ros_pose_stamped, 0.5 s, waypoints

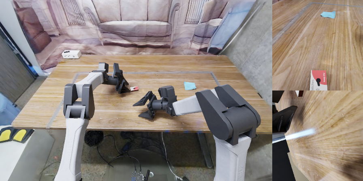R 387 32 42, 34 81 -48, -29 -40 -87, 74. L 579 98 26, 21 -91 -36, -97 -23 1, 67. Camera -14 25 626, 69 2 -73, 2 -100 -1
right_pose: {position: {x: 0.3867, y: 0.0317, z: 0.0420}, orientation: {x: -0.832, y: 0.220, z: -0.071, w: 0.504}}
right_gripper: {position: 0.0738}
left_pose: {position: {x: 0.5786, y: 0.0977, z: 0.0264}, orientation: {x: 0.649, y: -0.507, z: 0.442, w: 0.356}}
left_gripper: {position: 0.0672}

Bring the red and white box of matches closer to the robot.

right_pose: {position: {x: 0.3846, y: 0.0310, z: 0.0244}, orientation: {x: -0.839, y: 0.230, z: -0.065, w: 0.490}}
right_gripper: {position: 0.0740}
left_pose: {position: {x: 0.5788, y: 0.0954, z: 0.0267}, orientation: {x: 0.651, y: -0.509, z: 0.438, w: 0.355}}
left_gripper: {position: 0.0681}
